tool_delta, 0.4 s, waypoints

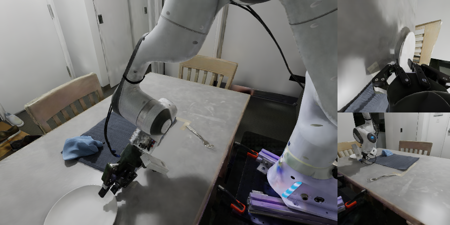R -192 537 340, -56 58 -59, -40 -81 -42, 38. Camera 569, 0 56 83, 100 0 0

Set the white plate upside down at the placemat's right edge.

R500499500500500500462
